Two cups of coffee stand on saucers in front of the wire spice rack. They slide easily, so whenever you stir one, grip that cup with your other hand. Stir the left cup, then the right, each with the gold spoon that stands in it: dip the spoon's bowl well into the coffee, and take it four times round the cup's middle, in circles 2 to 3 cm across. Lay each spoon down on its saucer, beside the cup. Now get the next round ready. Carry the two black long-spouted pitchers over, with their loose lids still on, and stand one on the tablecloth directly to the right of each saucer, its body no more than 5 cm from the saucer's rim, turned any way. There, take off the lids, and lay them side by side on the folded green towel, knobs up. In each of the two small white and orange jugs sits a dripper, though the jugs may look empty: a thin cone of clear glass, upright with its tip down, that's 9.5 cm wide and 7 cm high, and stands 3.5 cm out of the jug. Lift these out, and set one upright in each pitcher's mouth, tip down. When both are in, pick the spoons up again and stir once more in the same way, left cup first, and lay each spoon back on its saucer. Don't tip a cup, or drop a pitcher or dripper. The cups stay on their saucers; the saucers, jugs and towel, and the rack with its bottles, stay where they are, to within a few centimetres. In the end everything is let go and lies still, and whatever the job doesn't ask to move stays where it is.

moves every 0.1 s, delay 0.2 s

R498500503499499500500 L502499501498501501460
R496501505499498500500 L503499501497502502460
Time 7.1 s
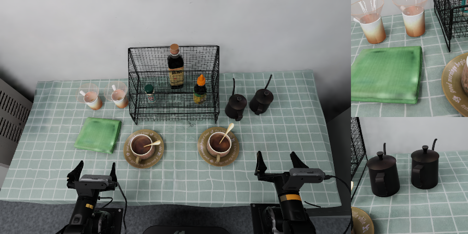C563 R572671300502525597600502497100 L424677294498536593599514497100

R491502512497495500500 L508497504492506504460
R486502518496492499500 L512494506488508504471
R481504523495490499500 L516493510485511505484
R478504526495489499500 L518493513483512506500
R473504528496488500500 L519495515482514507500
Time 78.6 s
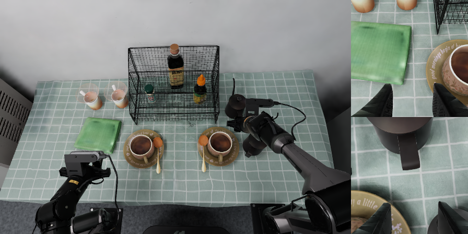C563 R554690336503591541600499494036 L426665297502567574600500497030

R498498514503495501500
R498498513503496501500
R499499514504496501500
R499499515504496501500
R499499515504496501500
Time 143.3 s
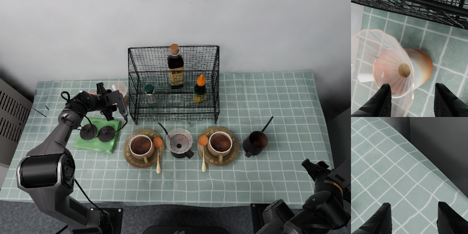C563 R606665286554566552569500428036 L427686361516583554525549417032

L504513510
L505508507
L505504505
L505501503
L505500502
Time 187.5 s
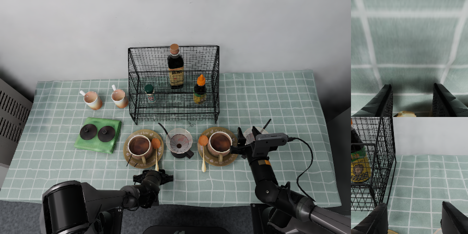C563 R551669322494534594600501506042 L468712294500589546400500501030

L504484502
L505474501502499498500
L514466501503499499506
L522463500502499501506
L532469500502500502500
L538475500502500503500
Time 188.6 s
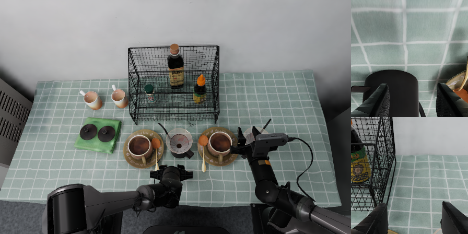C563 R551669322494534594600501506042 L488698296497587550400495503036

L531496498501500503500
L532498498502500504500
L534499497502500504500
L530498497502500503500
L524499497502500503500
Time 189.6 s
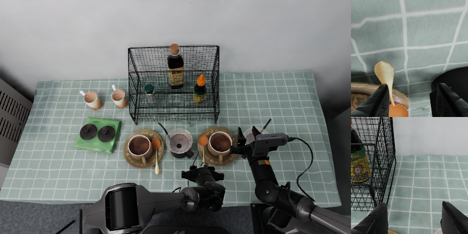C563 R551669322494534594600501506042 L511702296491584553401487504036

L510496498
L509496498
L508497498502500501500
L506496498
L504494498
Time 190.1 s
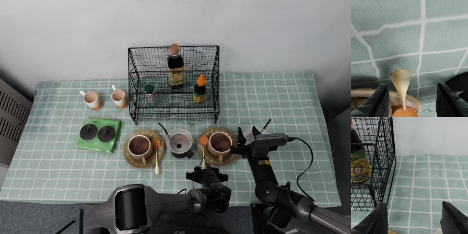C563 R551669322494534594600501506042 L514703295490584554401485504036

L503492499
L502492499
L503492499
L502494499
L502495500
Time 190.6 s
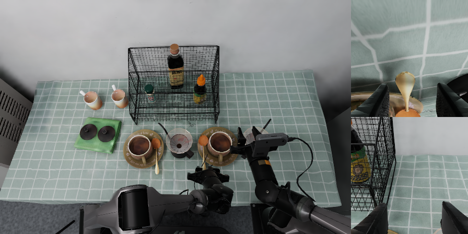C563 R551669322494534594600501506042 L514703295489583554401484504036

L501497500
L500497500
L500498500
hold
hold
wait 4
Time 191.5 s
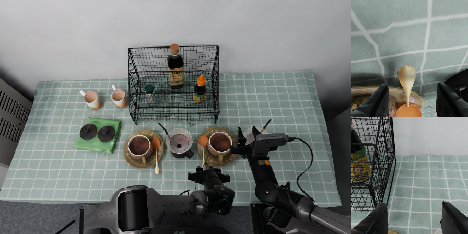C563 R551669322494534594600501506042 L515702295489583555401485504036

hold
L500503501
L500505502
L500512504
L500519505
L500523506499499500500
L500524506
L499519505
L499514504
L499510503
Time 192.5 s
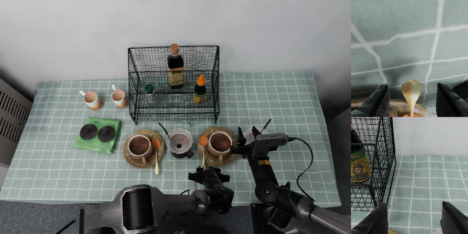C563 R551669322494534594600501506042 L515707296489583555401485504036

L499508502
L499508502
L499508502
L499508502
L499506502
L499503501499500500465
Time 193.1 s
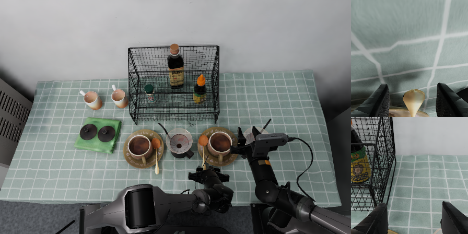C563 R551669322494534594600501506042 L515709296489583555401485503036

L499502500499500500465
L500501500500500500480
L500501500500500500485
L500501500500500500485
L500501500500500500485
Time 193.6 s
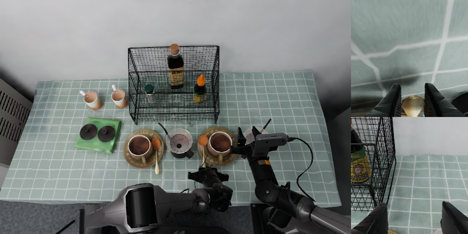C563 R551669322494534594600501506042 L515709297489583555401485503017

L500496499
L500492498
L500483496
L500473495
L499472495
L499476495
L500484495
L501489495
L501491495
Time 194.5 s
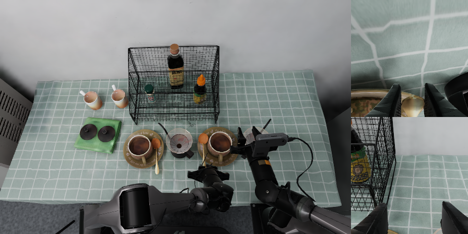C563 R551669322494534594600501506042 L515703297489583555401485503017

L501491496
L501491496
L501491496
L501493497
L501496498
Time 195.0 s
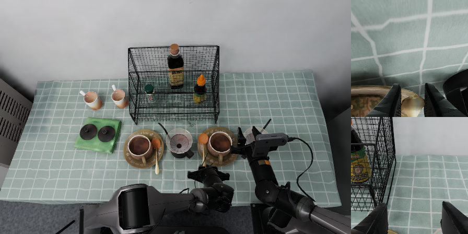C563 R551669322494534594600501506042 L515702296489583555401485503017

hold
hold
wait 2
L500495499498499498490
L501490499498498496490
L501478498495495492490
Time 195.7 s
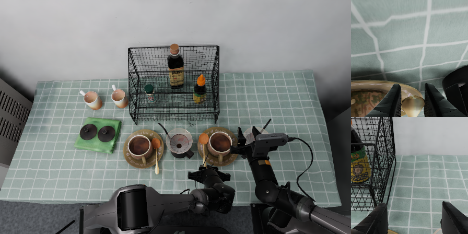C563 R551669322494534594600501506042 L515701295489583555401485503016

R500501500 L501468498493492488490
R499505499 L500460499491490486490
R498509498499501500500 L498458500490488484490
R498507498 L498471501492491489490
R493512492499499499500 L497475504492490489490
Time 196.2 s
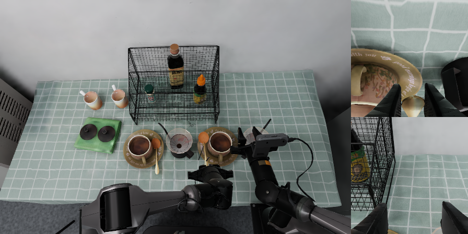C563 R551670321495534594600501505042 L516687293499589546400502493016

R489517485498498499500 L497474506490489488490
R484520478498496501500 L497473510488487486490
R481519473497495503500 L498473512487486485490
R479519473496496504500 L501478513487485485490
R478520474495498503500 L504482514487484485490
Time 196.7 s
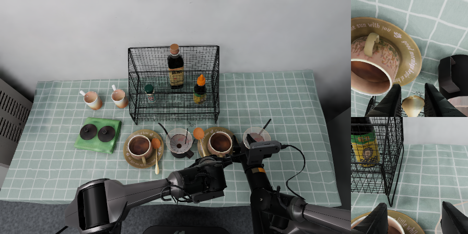C563 R545676314489536593599502511042 L515676296509594534405518476016

R479523477494500503500 L507485514486484485490
R479524479494502503500 L510487514486484486490
R479525482494503503500 L513489514486484486490
R480525483495504503500 L515492513485484486490
R484526487495505502500 L516496513484484487490
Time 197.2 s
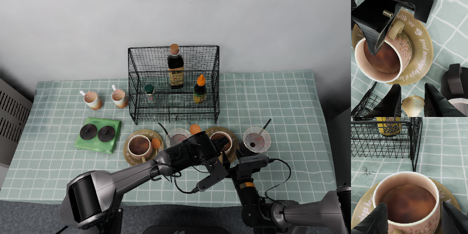C563 R536687305487544589599504513042 L518668301523595520417530453016

R487526490496507502500 L517498513484483487490
R491525496496508500500 L518498513483483488490
R494524500496508499500 L518498514483483488490
R497520506496508498500 L519499514483483488490
R499517510497508497500 L519499514483483488490
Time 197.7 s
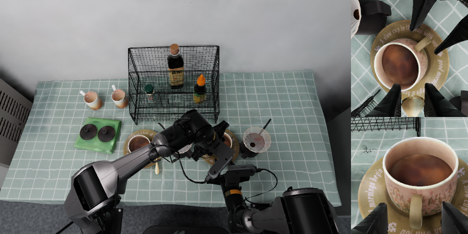C563 R531697302496548588600503503042 L524665306538592505437530428016

R499513511498506498500 L520499514483483487490
R498511510498504498500 L521498515483482487490
R498508507 L522498517483482487490
R497506505 L523497519483482487490
R497504502 L523497520483482487490
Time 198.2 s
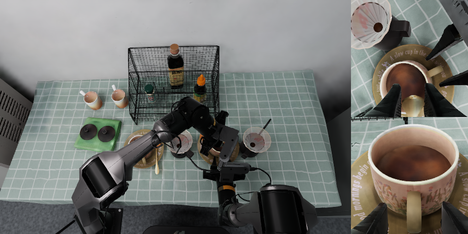C563 R532701305505549587600500495042 L531665309552585494458520411016

R497503501 L523497520483481487490
R497503500 L522498520483482487490
R497503500 L522499521484482487490
R497503500 L518504519487485490490
R497502500 L514509517490488492490
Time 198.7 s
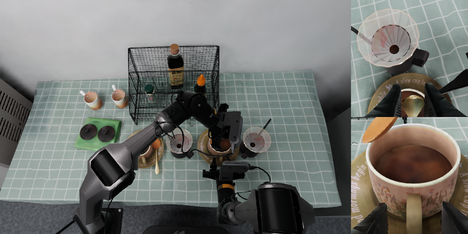C563 R532702306505549587600499495042 L539664314565575489477505403016

R498501500 L509513514494491495490
L505515512496494497490
L502516510498495499490
L501513509499496499490
R500500500500500500460 L500512509499496499490
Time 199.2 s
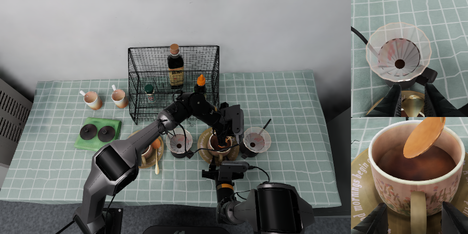C563 R531702306504550586600500495042 L542667316571570488485498401016

R500500500500500500460 L501513509499496499490
R500500501500500500474 L500513509500496499490
R500500501500500500490 L500512509500496500490
R500500500500500500490 L500511509500496500490
R500500500500499500490 L500508508499497500490
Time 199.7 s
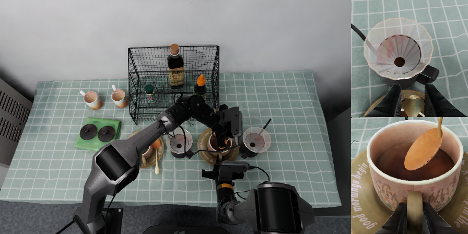C563 R531702306504550586600500495011 L542670316571569489486498401016

L500508508499497500490
R500501501 L500507508499497500490
L500506508499497499490
L500505508499497499490
L500505508499496500490
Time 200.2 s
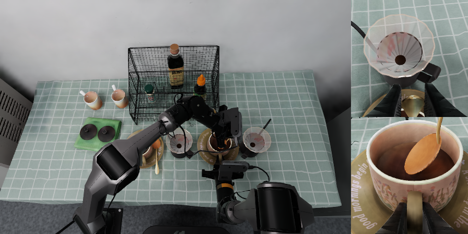C563 R531702306504550586600501495011 L542671316571569488486498401016

L500505507499497500490
L500504504
L500502502
hold
hold
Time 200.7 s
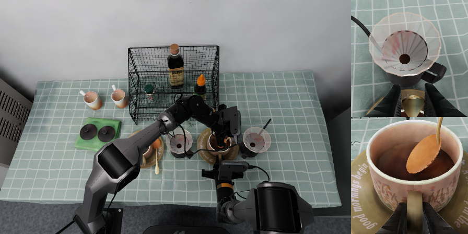C563 R531702306504550587600501495011 L542672318572569490488498401016

hold
L500503500500499500490
L500507501
L498514504501499502490
L497518506503499502490
L497517510503499502490
